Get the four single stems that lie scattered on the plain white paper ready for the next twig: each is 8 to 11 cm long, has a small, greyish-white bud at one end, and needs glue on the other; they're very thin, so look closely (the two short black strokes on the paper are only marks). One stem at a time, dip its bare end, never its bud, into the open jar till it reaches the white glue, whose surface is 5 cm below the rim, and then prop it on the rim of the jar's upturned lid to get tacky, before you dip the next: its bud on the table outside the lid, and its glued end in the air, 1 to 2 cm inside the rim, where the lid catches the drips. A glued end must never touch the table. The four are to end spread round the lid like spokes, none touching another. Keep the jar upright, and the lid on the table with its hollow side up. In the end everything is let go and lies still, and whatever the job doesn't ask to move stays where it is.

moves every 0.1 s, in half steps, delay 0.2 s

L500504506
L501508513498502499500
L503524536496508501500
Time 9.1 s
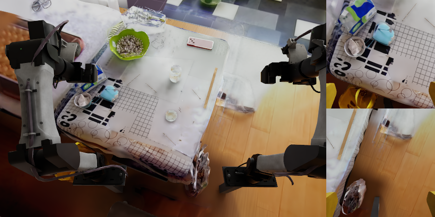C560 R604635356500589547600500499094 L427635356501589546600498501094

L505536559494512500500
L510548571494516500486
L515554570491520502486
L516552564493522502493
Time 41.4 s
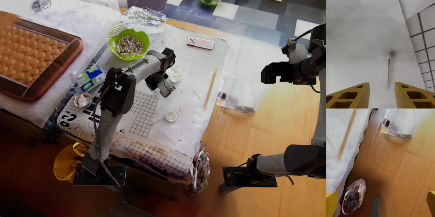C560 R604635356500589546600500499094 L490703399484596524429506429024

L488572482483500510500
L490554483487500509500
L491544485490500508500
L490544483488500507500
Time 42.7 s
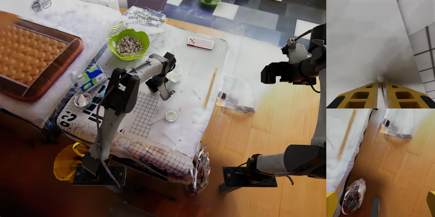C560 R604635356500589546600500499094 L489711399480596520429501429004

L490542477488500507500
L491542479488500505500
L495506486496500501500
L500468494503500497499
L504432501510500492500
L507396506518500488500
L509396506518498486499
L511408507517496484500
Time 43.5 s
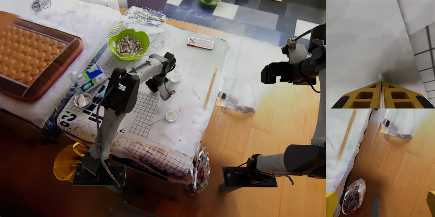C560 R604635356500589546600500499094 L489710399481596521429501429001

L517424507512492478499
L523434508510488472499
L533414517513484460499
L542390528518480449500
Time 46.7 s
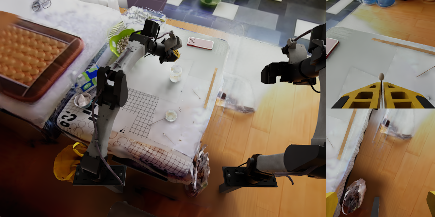C560 R604635356500589546600500499094 L521671419584552515510512401001

L499496496
L499496496
L501496496
L499498496
L499498498
hold
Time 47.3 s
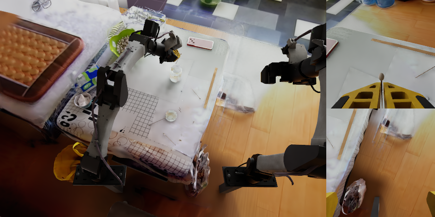C560 R604635356500589546600500499094 L521671419585551514510511401001

hold
hold
hold
L500508500
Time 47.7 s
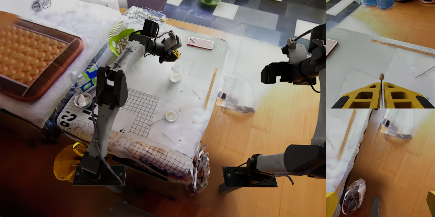C560 R604635356500589546600500499094 L520671418585550514510511401001

L500516500498500501499
L499540502491500502499
L501562504489500503499
L501580504484500506499
L499580504486500507499
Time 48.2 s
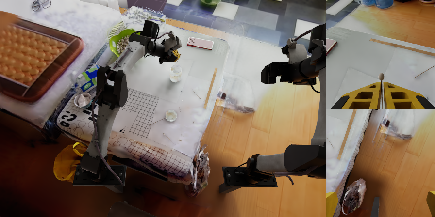C560 R604635356500589546600500499094 L521674418585551512509508401001

L499560504489500503499
L499530504495500503499
L499518504
L501514504498500501499
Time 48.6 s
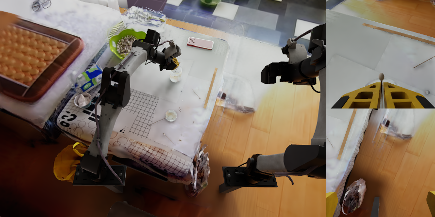C560 R604635356500589546600500499094 L520687418584554508509500400001

L501516502
L501520504
L501518502498500501499
L499518502
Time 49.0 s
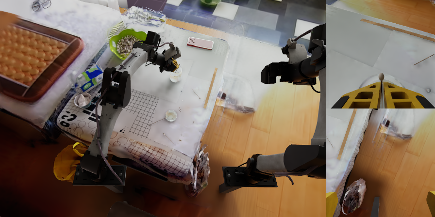C560 R604635356500589546600500499094 L520689418583555507509499400001

L499522502
L501528502495500503499
L499528502
L499526502
L500528500497498505499
L500528500497498505499
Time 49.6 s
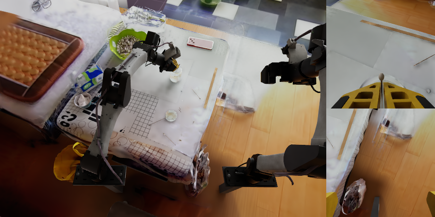C560 R604635356500589546600500499094 L520689418584554506509498400001

L500528500497498505499
L500526500497498505499
L500526500497498505499
L499524502
L499480502506498502499
L499438504515498500499
L500396500521498497499
L498354499529498493499
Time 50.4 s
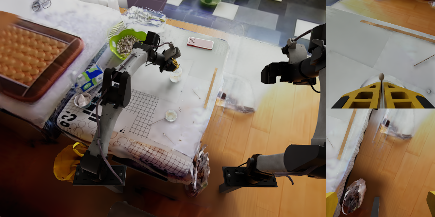C560 R604635356500589546600500499094 L520689418584554506509498400001

L498358499529498493499
L501370496525500492499
L502398494519500492499
L502422494514500495499
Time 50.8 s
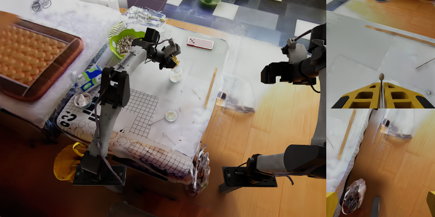C560 R604635356500589546600500499094 L520681419584553510510504401001

L502428494514500495499
L502426494514502495499
L502428494514502495499
L509436490515502498499
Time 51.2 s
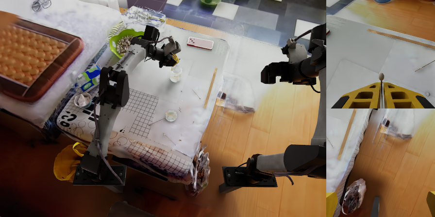C560 R604635356500589546600500499094 L520679419584553511510505401001

L512450487512502501499
L527470468514504510499
L547492448515508521499
L558500430521512528499
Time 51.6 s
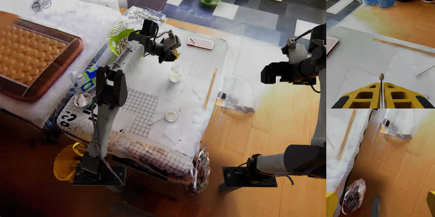C560 R604635356500589546600500499094 L520670418585551515511511401001

L557496424525514531499
L542496435525510529499
L528500439527510530499
L523510436526510534499
